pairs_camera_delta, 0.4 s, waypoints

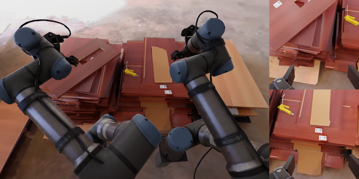R 263 -169 793, -2 12 99, 100 -9 3, 88. L -362 -129 773, -2 13 99, 100 -9 4, 88. Camera 1201, -2 -57 -82

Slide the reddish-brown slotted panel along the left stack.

L: position x=-33 y=-26 z=+3 rotation rx=-0.1 ry=-1.4 rz=-1.5
